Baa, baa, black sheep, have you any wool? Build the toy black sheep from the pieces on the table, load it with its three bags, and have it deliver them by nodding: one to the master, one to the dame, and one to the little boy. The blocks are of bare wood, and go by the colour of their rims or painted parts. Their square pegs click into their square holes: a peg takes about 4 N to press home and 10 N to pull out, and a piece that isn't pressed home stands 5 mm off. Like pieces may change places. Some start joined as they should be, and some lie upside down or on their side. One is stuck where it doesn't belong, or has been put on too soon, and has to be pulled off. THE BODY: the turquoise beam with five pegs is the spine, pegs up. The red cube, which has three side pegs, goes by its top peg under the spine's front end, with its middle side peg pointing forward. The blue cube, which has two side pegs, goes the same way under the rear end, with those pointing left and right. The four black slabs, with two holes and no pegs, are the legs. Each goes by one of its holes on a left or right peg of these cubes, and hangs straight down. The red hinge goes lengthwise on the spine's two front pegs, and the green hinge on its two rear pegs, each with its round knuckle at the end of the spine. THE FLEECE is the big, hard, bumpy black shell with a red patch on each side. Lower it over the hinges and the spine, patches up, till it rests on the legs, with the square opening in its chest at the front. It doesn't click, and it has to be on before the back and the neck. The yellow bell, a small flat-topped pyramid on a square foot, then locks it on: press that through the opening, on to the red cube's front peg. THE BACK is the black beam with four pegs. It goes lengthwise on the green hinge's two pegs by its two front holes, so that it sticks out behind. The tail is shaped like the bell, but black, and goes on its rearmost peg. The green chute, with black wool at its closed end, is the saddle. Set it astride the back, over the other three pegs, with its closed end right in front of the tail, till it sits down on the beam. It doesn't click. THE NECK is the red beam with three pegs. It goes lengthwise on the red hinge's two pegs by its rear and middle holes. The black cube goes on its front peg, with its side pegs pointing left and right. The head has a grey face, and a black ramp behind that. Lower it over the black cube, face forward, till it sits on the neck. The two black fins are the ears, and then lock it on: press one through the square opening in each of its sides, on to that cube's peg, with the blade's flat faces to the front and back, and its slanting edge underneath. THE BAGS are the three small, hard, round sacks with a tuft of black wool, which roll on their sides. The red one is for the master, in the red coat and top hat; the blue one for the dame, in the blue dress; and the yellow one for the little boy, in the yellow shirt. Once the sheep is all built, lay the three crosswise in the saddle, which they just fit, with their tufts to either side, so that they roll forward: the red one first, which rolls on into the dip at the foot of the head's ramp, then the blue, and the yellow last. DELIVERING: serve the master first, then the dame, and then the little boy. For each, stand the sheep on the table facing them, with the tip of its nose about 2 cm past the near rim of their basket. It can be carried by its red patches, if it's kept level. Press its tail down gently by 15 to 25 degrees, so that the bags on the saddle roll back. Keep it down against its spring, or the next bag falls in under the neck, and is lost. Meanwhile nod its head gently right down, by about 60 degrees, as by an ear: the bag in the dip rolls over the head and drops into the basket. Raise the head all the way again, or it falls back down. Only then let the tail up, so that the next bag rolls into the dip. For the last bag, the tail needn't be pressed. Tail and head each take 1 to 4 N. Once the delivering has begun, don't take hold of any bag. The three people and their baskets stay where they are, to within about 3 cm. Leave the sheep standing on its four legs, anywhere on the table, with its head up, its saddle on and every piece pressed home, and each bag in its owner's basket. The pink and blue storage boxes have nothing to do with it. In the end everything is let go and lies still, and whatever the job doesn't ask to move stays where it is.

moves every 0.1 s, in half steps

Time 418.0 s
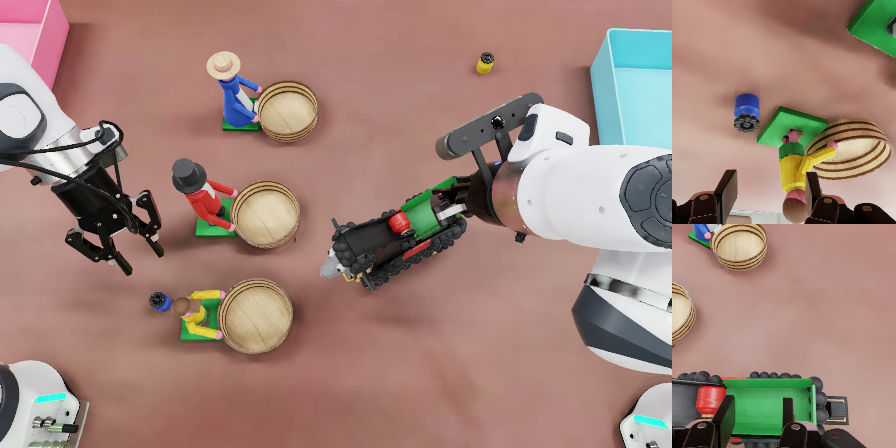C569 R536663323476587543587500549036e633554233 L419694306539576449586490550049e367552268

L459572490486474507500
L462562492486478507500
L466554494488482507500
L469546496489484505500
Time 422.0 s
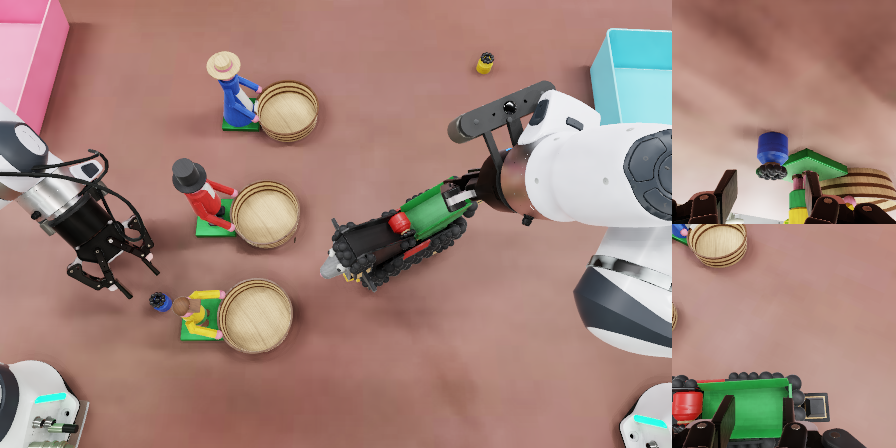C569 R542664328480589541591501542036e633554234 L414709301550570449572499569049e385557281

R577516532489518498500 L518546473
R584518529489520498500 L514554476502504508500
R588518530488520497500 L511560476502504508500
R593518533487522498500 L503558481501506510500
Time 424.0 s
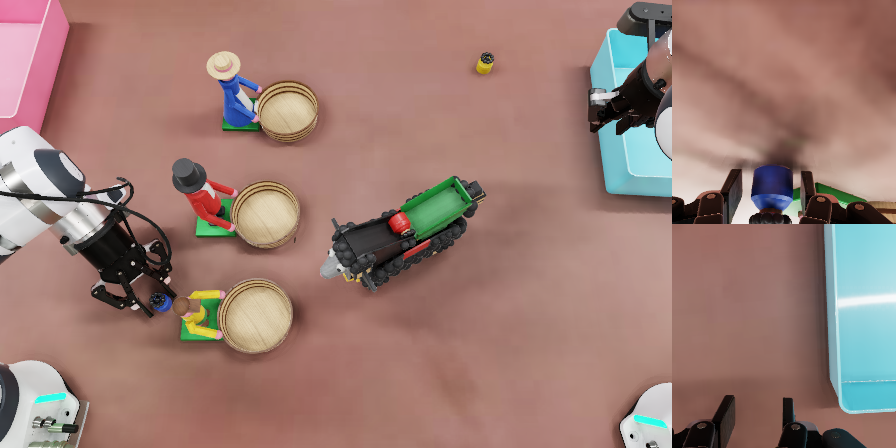C569 R603676357502599515599500487036e634553248 L418720296547572449574501568042e397563285

R527514525494508498500 L503490499499498497460
R513510516496504499500 L503490499499498497460
R505508511 L503490499499498497460
R501506506 L503490499499498497471
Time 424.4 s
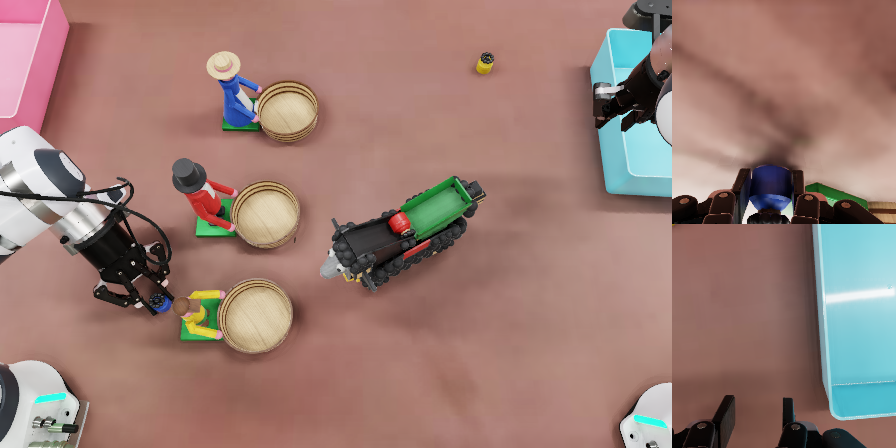C569 R605677359502599513599500485036e633554251 L418720296547572449574501568030e397563285

R501506506 L503490499499498497471
R501506506 L503490499499498497471
R501506506 L503490499
R502504504 L503492499
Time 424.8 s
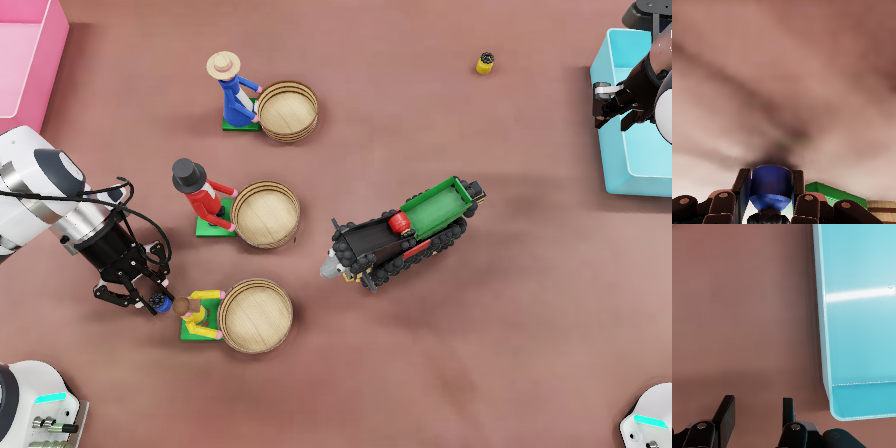C569 R606677359502599513599500484036e633554251 L419720296547572449573500568030e397563285

R502504504 L501492498
L499494497
L498496496
L498498496
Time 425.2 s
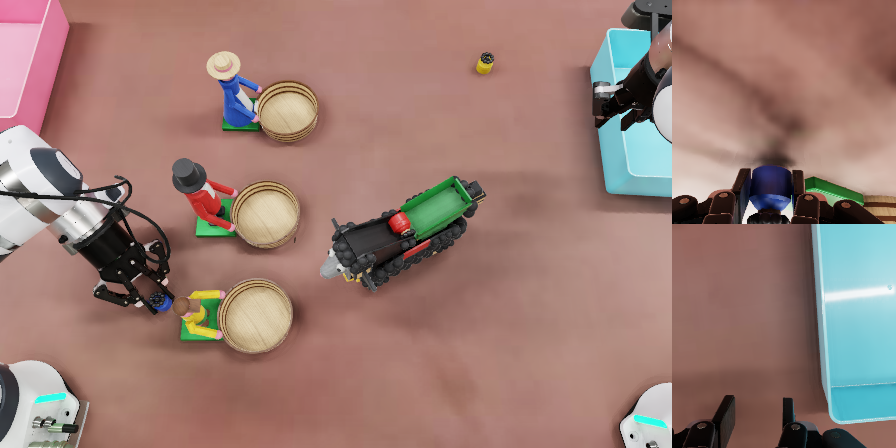C569 R606678360502599512599500484036e632554252 L419719296548571449573500569030e396562285

hold
hold
L498492499
L498482499
L501454503502502504490
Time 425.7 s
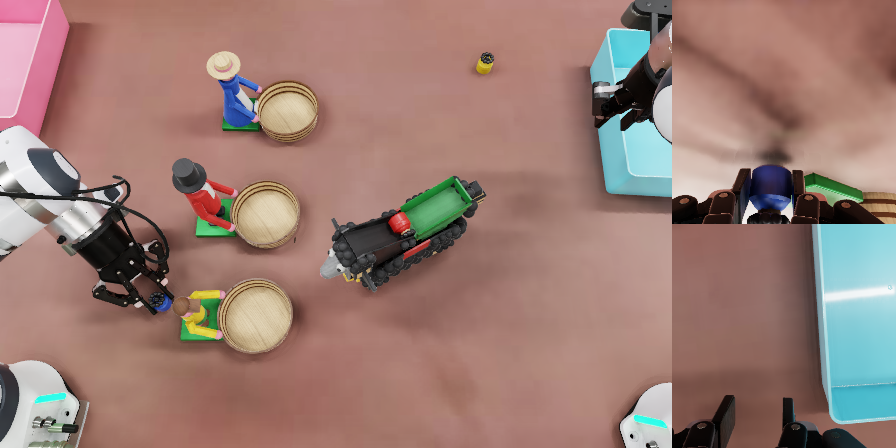C569 R606678360502599512599499484036e632554252 L419718296549571449573499569030e394561283

L502428504506502506490
L518412512511502512490
L536406522517502514490
L551406524522502514490
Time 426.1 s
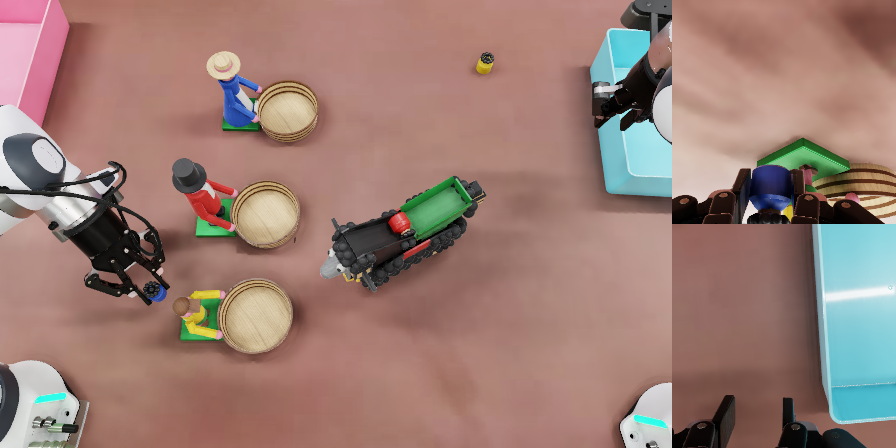C569 R606678360502599512599499484036e632554252 L421707298545575451574500568030e381555274

L542432516518502512490
L543440519518502512490
L546448521518502517490
L552446530520504520490
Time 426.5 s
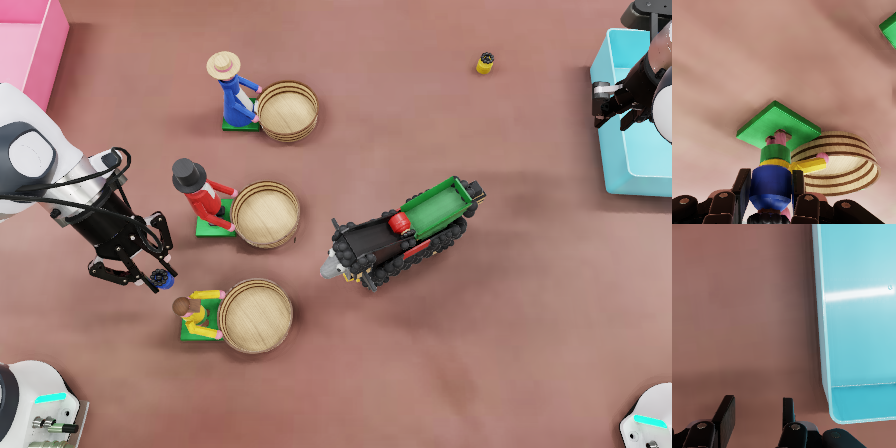C569 R606678360502599512599499484036e632554252 L427697301542580457574497567030e366551264

L547460526518502517490
L551452529518502517490
L554446531519502518490
L561436535523504520490
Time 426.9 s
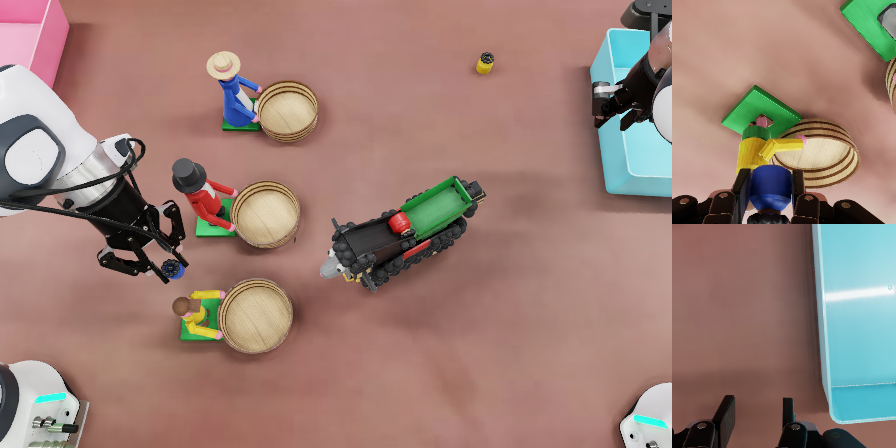C569 R606678360502599512599499484036e632554252 L434689303537585462575497566030e360551259

L554446531519502515490
L553442528521502516490
L552438527522502517490
L558430529526502519490
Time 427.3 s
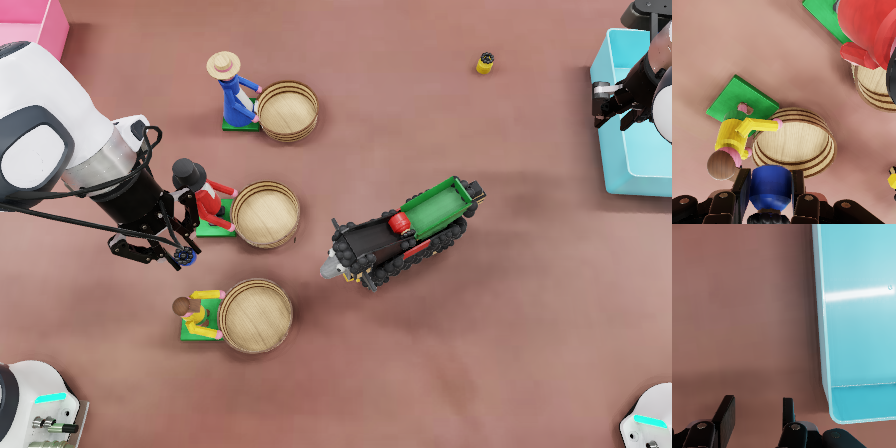C569 R606678360502599512599499484036e632554252 L441681305531590469576496565030e357551254

L549442523521502516490
L549436516522502517490e507500468
L545432508524502521490
L545424504527504525490
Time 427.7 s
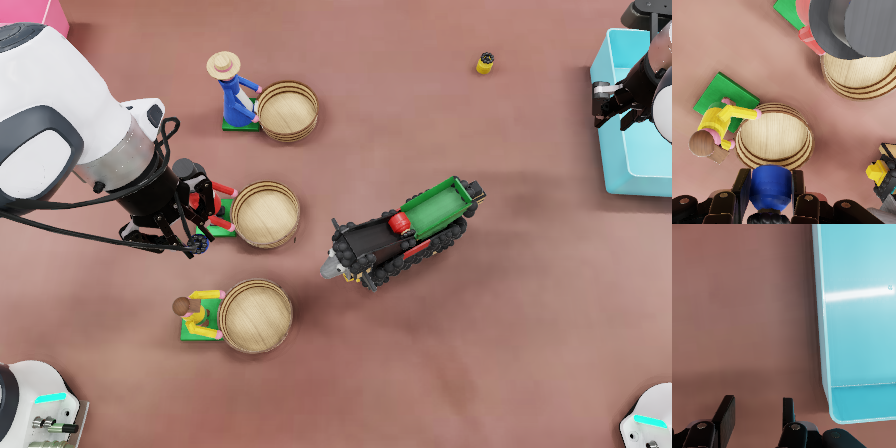C569 R606678360502599512599500484036e632554252 L448672307524595479577494563030e356552250

L556420499530504527490
L564420497533504529490
L559438498528504526490
L570456506527504525490
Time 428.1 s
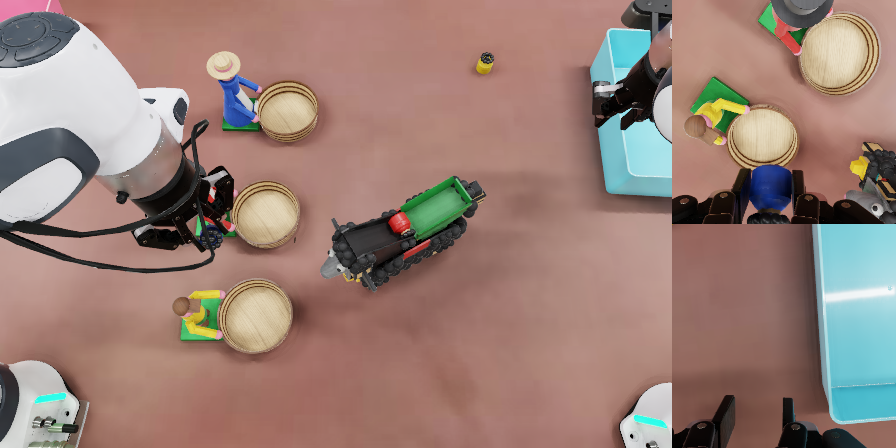C569 R606678360502599512599500484036e632554252 L455661305514599494579493561030e356552245

L582472518525504524490
L595482527527502525490
L583496524517502521490
L594506524516502523490
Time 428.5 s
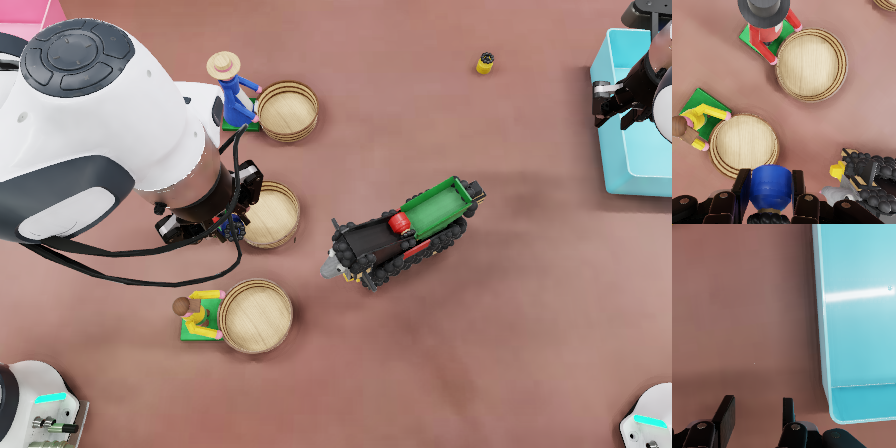C569 R606678360502599512599500484036e632554252 L464656307507600506580491559030e362551246

L601512529516502523490
L613512532519502525490
L598514522516502520490
L607516520516504520490
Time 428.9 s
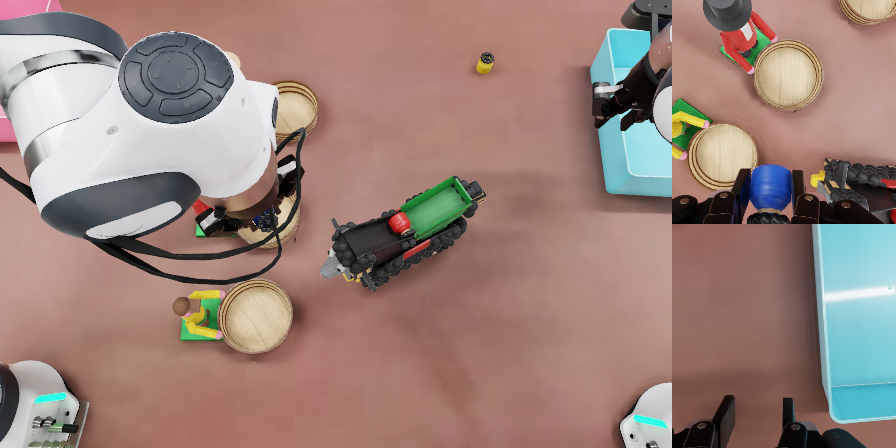C569 R606678359502599512599500484036e632554252 L474655311499599515581492558030e373551251

L608518521516504520490
L619516524519504522490
L603516515515502517490
L611520514515502517490
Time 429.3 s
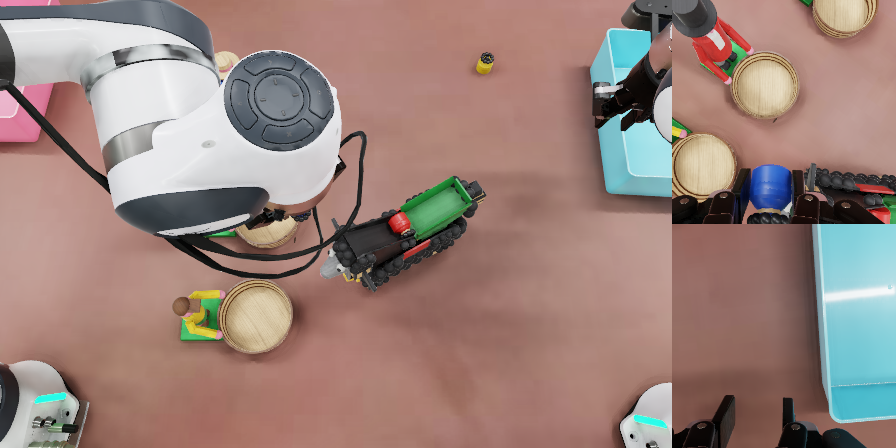C569 R606678359502599512599500484036e632554252 L485655315492597524583493556030e384552258

L615522514517502518490
L624522515520504520490
L608522507516502515490
L614528506516502515490
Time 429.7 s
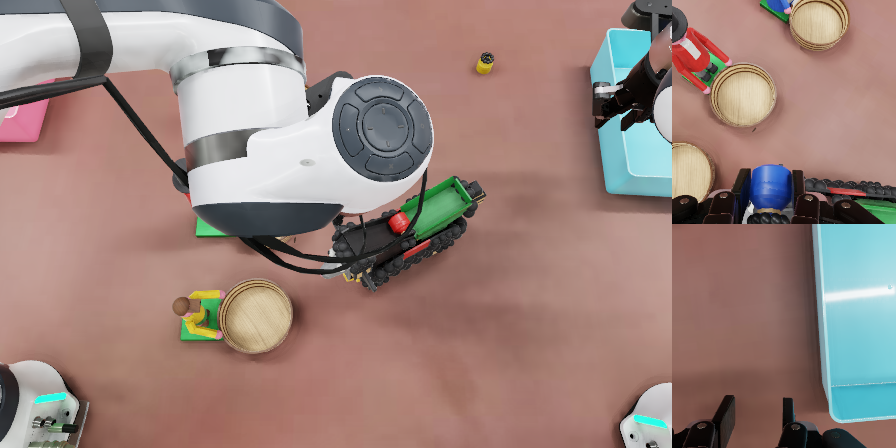C569 R606678359502599512599500484036e632554252 L495654318485593533584494555030e395556263

L617528508518502517490
L627528512521504519490
L609528505516502515490
L615534504516502515490
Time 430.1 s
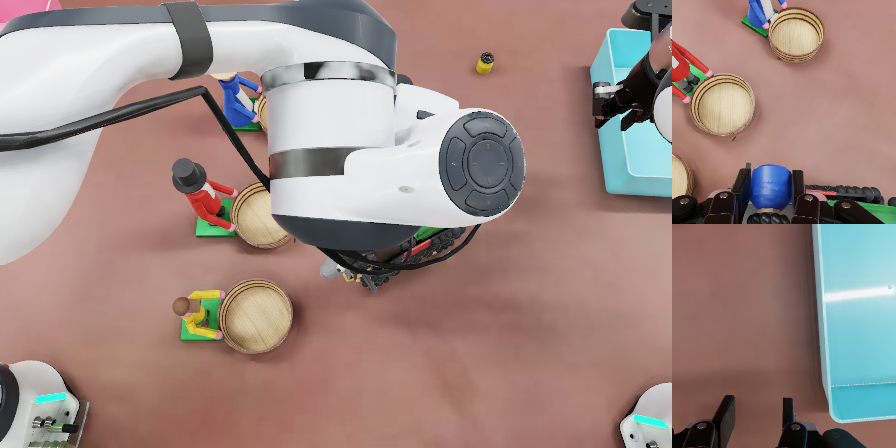C569 R606678359502599512599500484036e632554252 L507654321479589541585496553030e408563267

L616538510518502517490
L625536514522502517490e638618527
L608538507519502515490e618606521
L610552504519500515490
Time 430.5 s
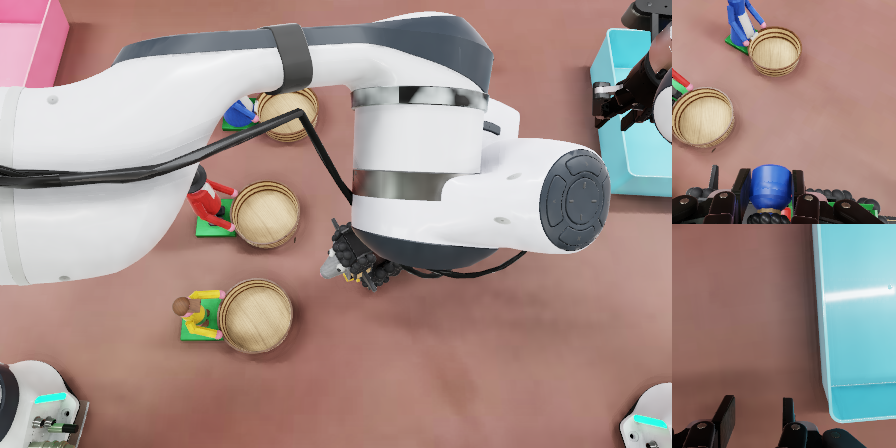C569 R606678359502599512599500484036e632554252 L518654324473583550586497551030e421572270

L608564504519500515490
L607568506519500515490
L595566501517502511490
L574574496514502512490
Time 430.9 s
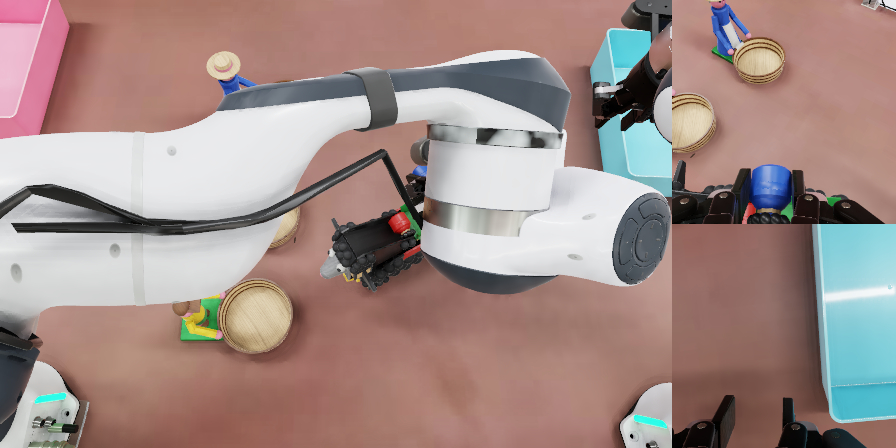C569 R606678359502599512599500484036e632554252 L528659326469577556586498551030e433585270

L552576494512502511490
L536572493511504509490
L527566492509504508490
L524560489509504508490
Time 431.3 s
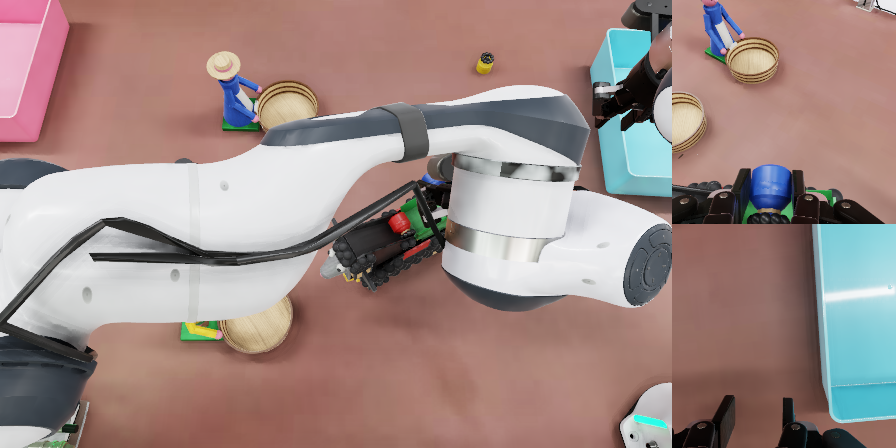C569 R606678359502599512599500484036e632554252 L531665327467574559586499550030e438593269

L522554488509502508490
L522552486508502506490
L522554486507502504490
L520556484507502504490
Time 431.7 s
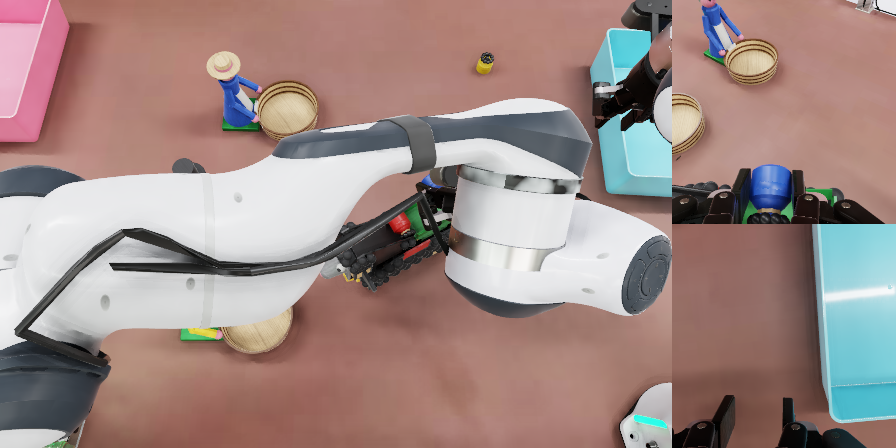C569 R606678359502599512599500484036e632554252 L532667327466572560587500550030e439595269

L519554486505502503490
L520548484505502503490
L520544484506502502490
L522540486506502502490
